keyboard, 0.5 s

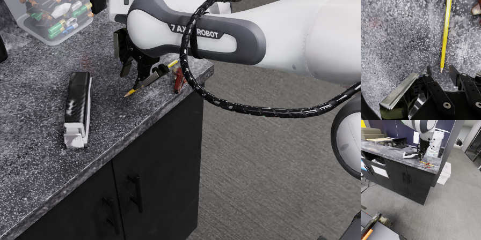R -104 759 774, -31 95 6, 69 27 -67, 38. Camera 800, 0 76 65, 100 0 0

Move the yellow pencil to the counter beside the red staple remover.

> d11 r60 s2 z50
